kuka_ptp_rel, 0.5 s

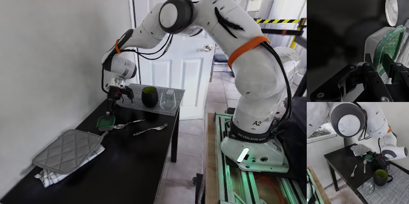R joints -31 53 14 -87 38 113 -61, 635 -49 31, -1 77 -63, -27 61 75, 25. Camera 182 496 534, 28 -80 -53, -95 -30 -4

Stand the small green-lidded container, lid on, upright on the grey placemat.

PTP_REL {A1 -0.48, A2 -4.08, A3 0.35, A4 -1.83, A5 0.09, A6 -1.76, A7 1.50}
GRIP(0.3)
